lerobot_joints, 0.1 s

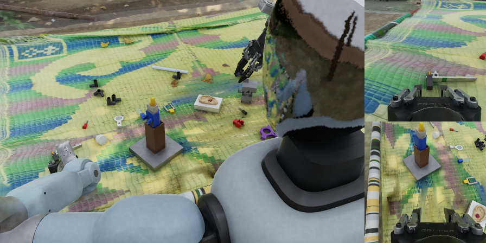R joints 59 40 -87 77 53 -24 -67, 568 -194 267, 11 49 -86, 99 -16 4, 44. L joints -10 -28 72 -92 -99 -10 -46, 637 419 22, 81 28 -52, 29 -95 -5, 30. Camera -243 272 883, 71 -24 -66, -32 -95 0
{"right_j1.pos": 59.1, "right_j2.pos": 39.7, "right_j3.pos": -87.2, "right_j4.pos": 77.2, "right_j5.pos": 52.7, "right_j6.pos": -23.9, "right_j7.pos": -67.4, "right_grip.pos": 42, "left_j1.pos": -9.9, "left_j2.pos": -28.4, "left_j3.pos": 71.9, "left_j4.pos": -92.0, "left_j5.pos": -99.3, "left_j6.pos": -9.6, "left_j7.pos": -45.9, "left_grip.pos": 29}

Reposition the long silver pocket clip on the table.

{"right_j1.pos": 59.1, "right_j2.pos": 39.7, "right_j3.pos": -87.2, "right_j4.pos": 77.2, "right_j5.pos": 52.7, "right_j6.pos": -23.9, "right_j7.pos": -67.4, "right_grip.pos": 42, "left_j1.pos": -9.9, "left_j2.pos": -29.1, "left_j3.pos": 72.0, "left_j4.pos": -90.7, "left_j5.pos": -99.4, "left_j6.pos": -9.3, "left_j7.pos": -45.2, "left_grip.pos": 28}
